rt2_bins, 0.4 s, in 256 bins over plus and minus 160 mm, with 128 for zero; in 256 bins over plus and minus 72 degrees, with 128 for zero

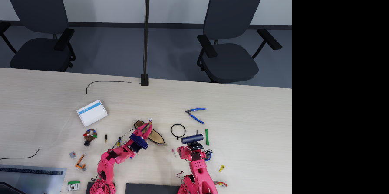R 158 -144 95, 47 11 -88, 24 -97 0, 18. L 253 -5 113, 81 -58 4, 58 81 -1, 9. Camera -105 24 878, 57 0 -82, 4 -100 3

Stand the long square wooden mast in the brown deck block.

0 128 128 128 128 129 128 215 127 127 124 129 128 128 255
